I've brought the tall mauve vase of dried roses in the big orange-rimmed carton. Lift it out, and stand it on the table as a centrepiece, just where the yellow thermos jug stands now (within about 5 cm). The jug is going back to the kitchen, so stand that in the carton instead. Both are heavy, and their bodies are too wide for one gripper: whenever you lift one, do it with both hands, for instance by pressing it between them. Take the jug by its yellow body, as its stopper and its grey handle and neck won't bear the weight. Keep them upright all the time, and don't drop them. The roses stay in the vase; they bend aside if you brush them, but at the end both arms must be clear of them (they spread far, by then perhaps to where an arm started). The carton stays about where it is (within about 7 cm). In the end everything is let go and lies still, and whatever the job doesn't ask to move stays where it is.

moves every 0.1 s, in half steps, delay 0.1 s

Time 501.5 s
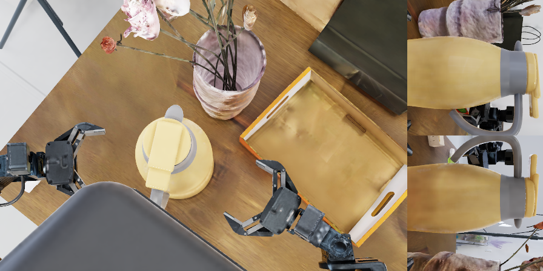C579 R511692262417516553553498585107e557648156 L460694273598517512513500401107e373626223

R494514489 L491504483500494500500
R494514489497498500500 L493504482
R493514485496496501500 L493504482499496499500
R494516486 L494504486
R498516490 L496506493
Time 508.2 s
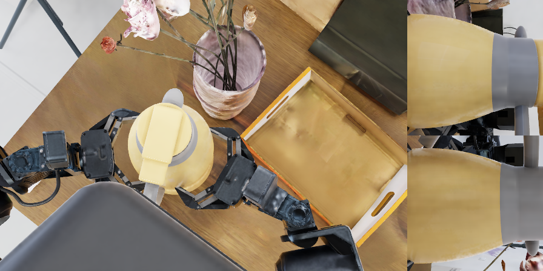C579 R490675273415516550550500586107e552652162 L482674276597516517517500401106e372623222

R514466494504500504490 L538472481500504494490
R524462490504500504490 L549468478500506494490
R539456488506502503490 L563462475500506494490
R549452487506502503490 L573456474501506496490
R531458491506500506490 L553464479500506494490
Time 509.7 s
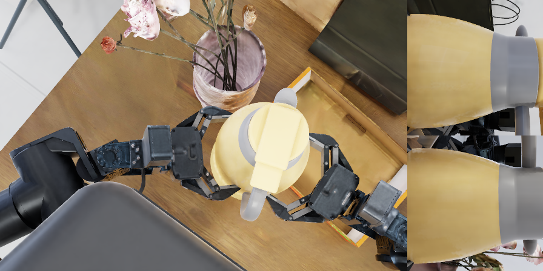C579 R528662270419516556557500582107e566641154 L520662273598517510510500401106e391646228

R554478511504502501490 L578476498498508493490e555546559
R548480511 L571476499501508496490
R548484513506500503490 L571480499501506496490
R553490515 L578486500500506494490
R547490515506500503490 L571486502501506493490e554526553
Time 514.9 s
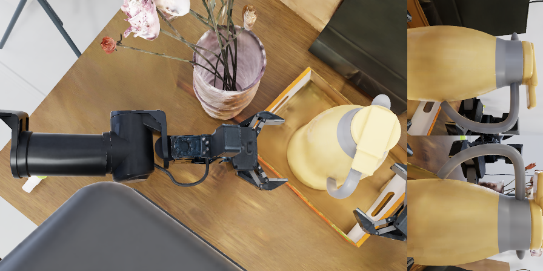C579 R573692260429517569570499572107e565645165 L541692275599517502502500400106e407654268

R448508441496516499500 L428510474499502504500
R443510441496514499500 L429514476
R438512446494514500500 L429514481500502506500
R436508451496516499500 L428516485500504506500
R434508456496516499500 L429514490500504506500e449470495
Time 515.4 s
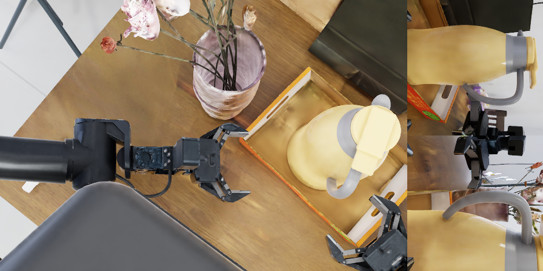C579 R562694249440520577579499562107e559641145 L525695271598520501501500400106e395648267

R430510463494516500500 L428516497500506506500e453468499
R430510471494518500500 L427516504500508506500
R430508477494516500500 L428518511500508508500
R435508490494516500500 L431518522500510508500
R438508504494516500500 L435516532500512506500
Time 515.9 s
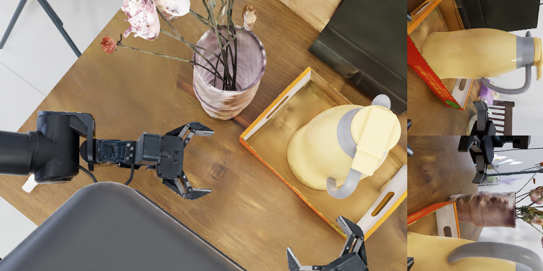C579 R547696243453525585587499549107e551635132 L508698272597524494494500400106e384640270

R441506509496516499500 L438518540502510507500
R447506521496514499500 L445518547502512507500
R452508532496512501500 L451516553502514507500
R458504540497510500500 L457516561504512507500
R465504547497510500500 L466512564503512506500e503492517
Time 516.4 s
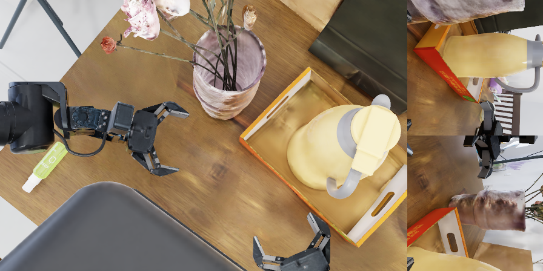C579 R533700248465531589593499537107e542637129 L493702284594530482481500402106e381633278

R471502556497508500500 L471512570503514506500e509500517
R474502558499508499500 L476510574503512506500
R480502564499508499500 L483508575504512504500
R480504567499506499500 L487508577504514504500
R483502570499506499500 L491508578503514503500
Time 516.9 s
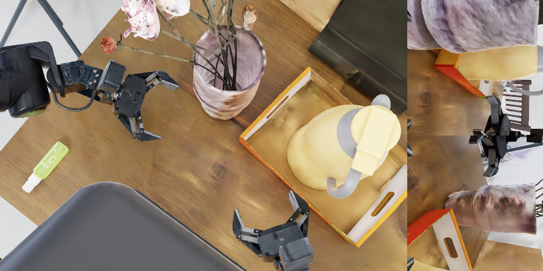C579 R527703259471535589595500531107e536643135 L487705298589534471469500405106e384632283

R483506572499506499500 L497508578503514503500
R483508575499506499500 L501508579504514504500
R484508574499506499500 L505506578503512503500
R491500547 L506502548501506501500
R492502540500502500500 L509504537501506501500
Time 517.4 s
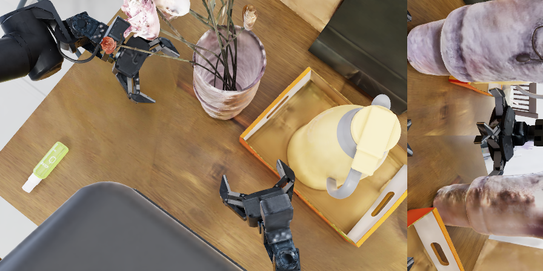C579 R522706274475537589596499527107e532651146 L486707316584538460457500410106e395637289

R493510538497504500500 L506506534501510501500
R489504543 L509504539503508500500
R491502535 L509504534501506501500
R495502528499502499500 L507504524501506501500
R500502517 L506502514
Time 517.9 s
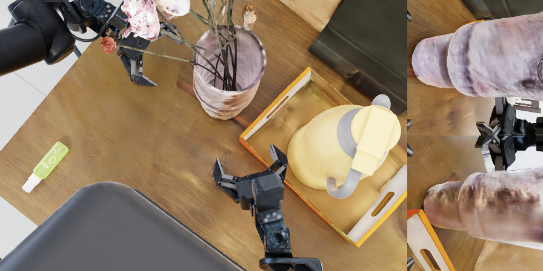C579 R519708282477539589597500525107e529655153 L487708324580539455451500413106e404640292

R499498516 L504502510
R497500517 L503504508500502503500
R496500518 L504504510501504501500
R497502517500502500500e514504514 L506502511
R496502516e514504514 L506504511500504500500
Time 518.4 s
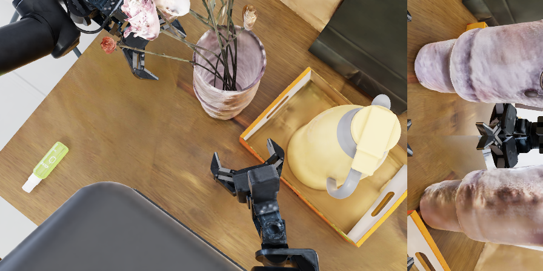C579 R518709285478540589597500524107e529656156 L487709327579540454449501414106e409641294

R496502513500502497500 L506502508
R500500508 L506502506
R500498506
R503498506
R503498506
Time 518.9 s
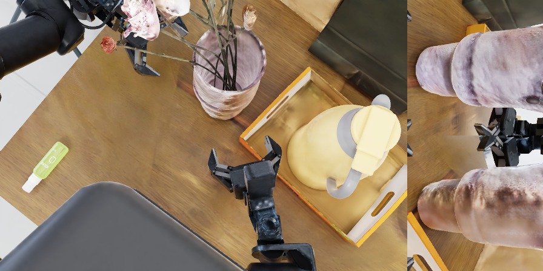C579 R518709287479540589597499523107e530656157 L488709329578540453448501415106e412642295

hold
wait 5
R496494516 L515500490
R493490533 L529500481
R488484552 L543498470
R487486562 L548500465
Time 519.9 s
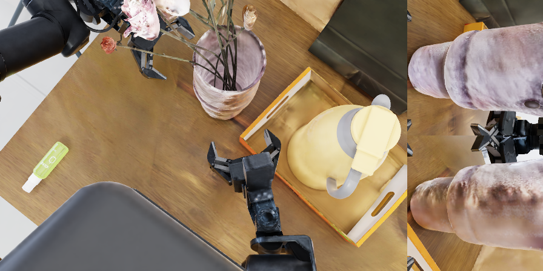C579 R517708291479540589597499523107e529657161 L493709326578540453448501415106e412642295

R487490562e518510556 L546500464
R489496557e525508555 L542500468
R492504545 L538500473
R492506540 L532500476
R493506524501498501471 L518500484500500500471
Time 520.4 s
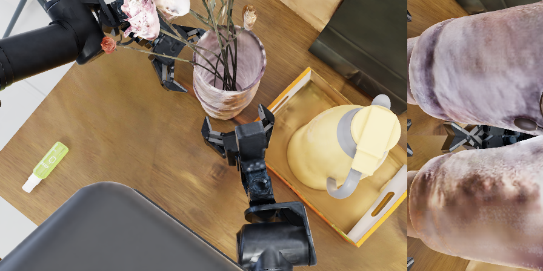C579 R514708304480540589597499523107e531660173 L503709319578540452448501415106e412643293

R499504513501500501471e523498517 L508500491499500501471
R500504503500500500478e530496509 L501502496499500501477
R501498504500498497494 L500500497500502500494
R500496503500498500495 L501498496500502500495
R501494501500500500495 L503498494
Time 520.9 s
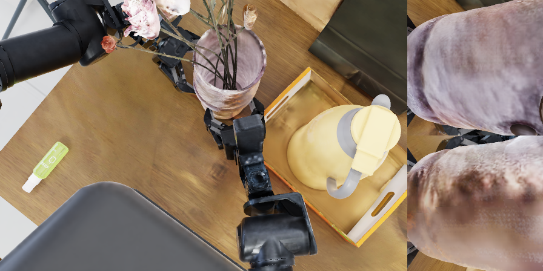C579 R513709306479540589597499523083e535659176 L505709319578541453448500415082e412643293

R501486501500500500505 L501488493
R500476503e525496500 L503478491500502500506
R500456503e531494497 L504460493
R503438508 L507444496
R502434513507500498500 L508442497500500494500
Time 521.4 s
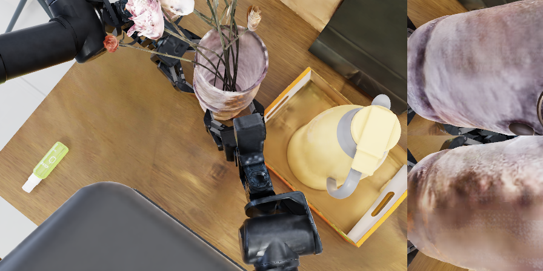C579 R513707305479543588597500523082e538659175 L504706318577543452448499415080e409641294

R500442511507500501500 L508448497500500494500e477492497
R500460508507500501500 L507466496500502494500e489500494
R500472508507500501500 L508478494500502494500
R499480507 L507488493
R500480508 L508488494
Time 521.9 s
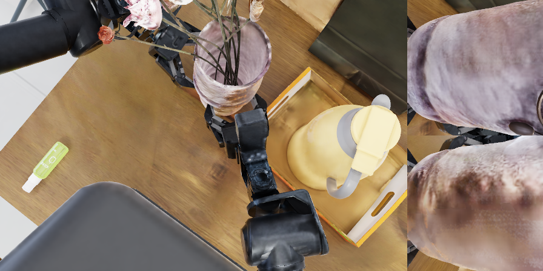C579 R513701306479542588597500523082e539658175 L504700319577542453448499414080e405639294

R500480508 L508488494
R500480508 L508488494
R500480508 L508488494
R500480508 L508488494
R499482507 L506490494
R499482507 L506490494
R499482507 L506490494
R499482507 L506490494
R499484507 L506492494
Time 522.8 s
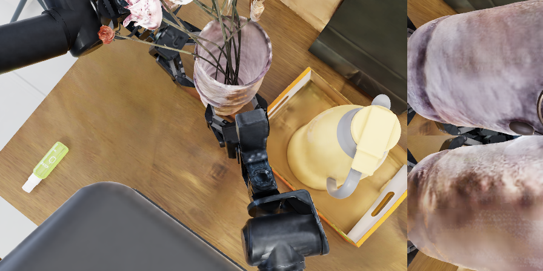C579 R514700306479541589597499523082e539658174 L505699319578542453448500414080e404639294

R497488506 L504494493
R497488506 L504496493
R497488506 L504496493
R497490506 L504496493
R497490506 L504496493
R497490506 L504496493
R497490506 L504496493
R497490506 L504496493
R497490506 L504496493
R497490506 L504496493
R491488497 L498496484
R487488490 L494494477
R477488475 L483494463
R471488466501496501500 L475496454499500499500
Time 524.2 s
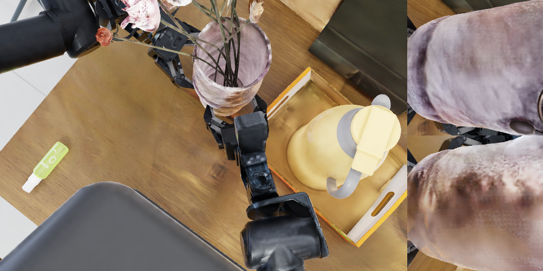C579 R513699304480541589597499523082e539658173 L504698317578542453449501414080e402638293

R461490454 L467496440
R455490445500496500500 L461496431499500499500
R467492462 L472498448
R467494459501496501500 L471500447497500500500
R463490450 L468494438
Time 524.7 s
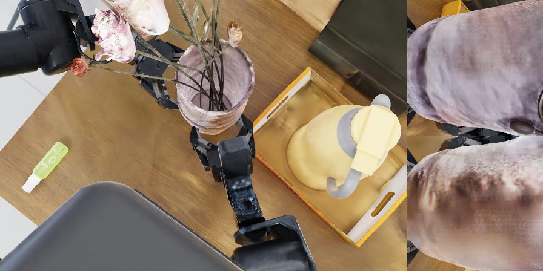C579 R506698294478541588597499525082e539657164 L496697306579541455451501413080e391633290

R463492452501496501500 L467498440
R463498452 L468502438497500500500
R460498447501496501500 L467502434
R461500451 L468504438
R464510451500496503500 L469514437497500500500e474492475
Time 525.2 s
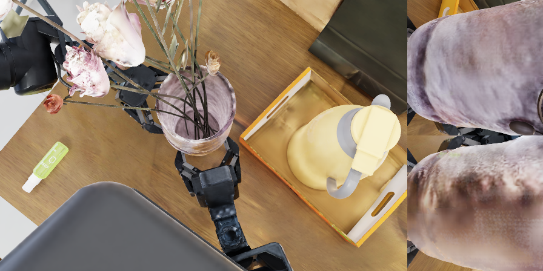C579 R498698281476541588596499527082e538654154 L488698294580541457452501412080e382627287

R465514452 L472518440e477496472
R468516458 L475518445
R477520472501496501500 L484520459
R483522480 L490524470
R483526483 L491526472
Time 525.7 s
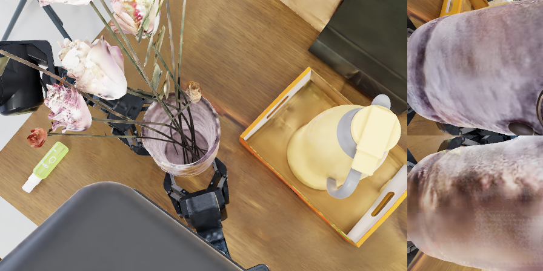C579 R493703272474540588596499529082e538652149 L483702285581541458453501412080e379627283

R487514490 L495516479
R490512496 L498512484
R493512499 L501512487
R491514497 L501514487
R492510500 L503510489
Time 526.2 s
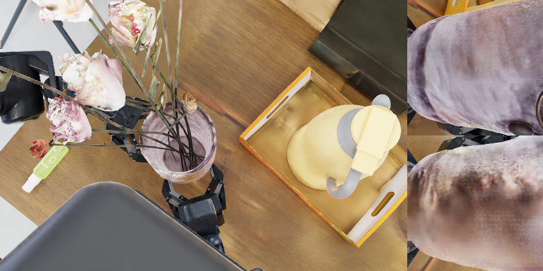C579 R492708270474540588596499529082e537652148 L482707282580541457453500412080e380630281

R493508502 L501510490
R494508503 L503510491
R493512502 L501512490
R492512500 L498512487
R491512497 L497510486
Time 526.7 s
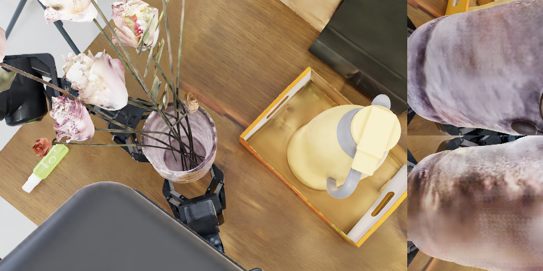C579 R492709271474539589596499529082e537652149 L482709283581540458453501411081e381632280

R493512496 L496510485
R491510494 L496510485
R491510494 L496510485
R491512494 L496510485
R491512494 L496510485
R491510494 L496508485
R491510494 L496508485
R491512494 L496510485
R491512494 L496510485
R491510494 L496508485
R491510494 L496508485
R491512494494498500525 L496510485500502503526
R491512494494498500525 L496510485500502503526
R494510494497498500519 L494508492499500501519
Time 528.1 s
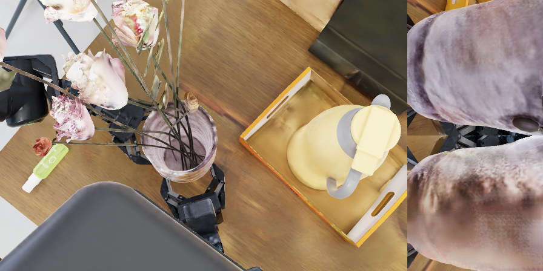C579 R491709271474539588596499529095e536652150 L483709281581540457453501412094e382632279

R498514493496498499505 L494508503500498503505
R498518490 L494510503
R500518489 L494508503
R498518490 L493508504
R504514473 L475504512
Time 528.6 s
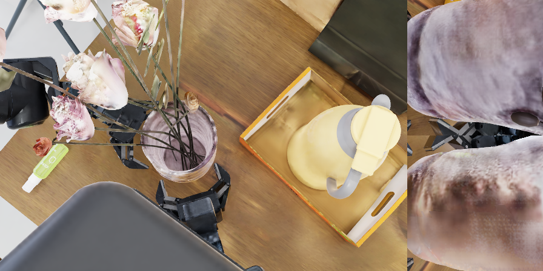C579 R491708272473538588596499529107e537652149 L483709280581539457452501412107e381632279

R509510456 L456498522
R515510445 L437496528501496504500
R516510443 L425498528501492504500
R513510449 L430502521501494504500
R512512453 L427502515500492506500
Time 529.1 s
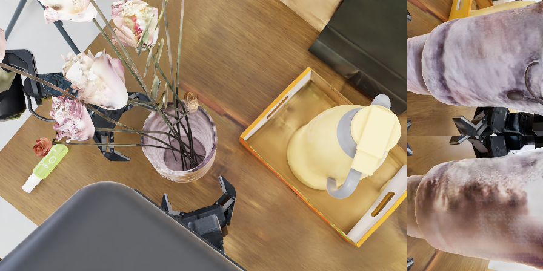C579 R493706264473538589595499530107e540649144 L472706285582539459455501411107e377626281

R514512457496498499500 L424500512499486504500
R515514459496496499500 L417504508500486506500
R514516463493496499500 L415506504500486506500
R514516466493496499500 L414504505499484504500
R512514467496496499500 L415504501499484504500
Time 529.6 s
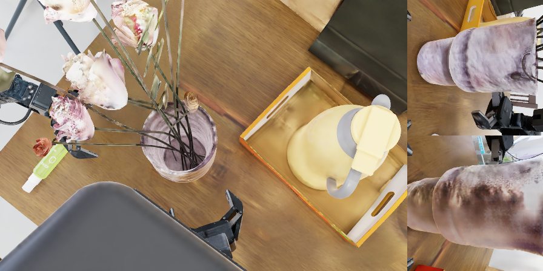C579 R496704257471537588595499532107e544644139 L455703287587538468465501406107e372617281

R512514467496498499500 L415504501500486506500
R514516466493498499500 L415504504500486506500
R514514466493496499500 L417504505500484506500e486484483
R514514466494496497500 L417502505499484504500e486490480
R515514464 L417500505500484503500
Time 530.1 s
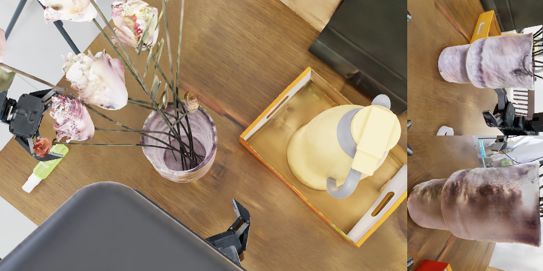C579 R499703252469537587594499534107e548640136 L437702288591537480478501402107e368611279

R514514463496498499500 L417502505500486503500
R512514464 L424502504499486504500
R512516467493498499500 L435504504500488506500
R511516472493498499500 L446504501499492504500
R508514474 L456504502499494504500
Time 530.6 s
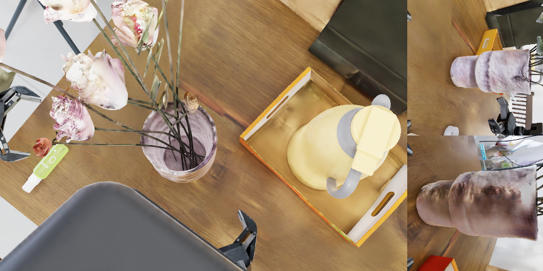C579 R502702247468537587594499535107e552637134 L421700289593537490489501401107e366611275

R505516477 L466506500499494504500
R505516480 L470504502
R505514483 L473504499500496503500
R505516483496498499500 L476506502e494504477
R505516483 L479506499e493502476
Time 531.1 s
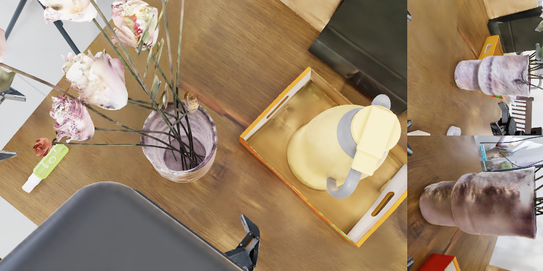C579 R503701245467537587593499536107e553635133 L415699289593537494493500400107e365612272

R507520482494498497500 L479504505500494503500
R505518483494498497500 L477504506500494503500
R503518483493500499500 L482504502
R503516486493500499500 L487504499
R503518486 L492504500
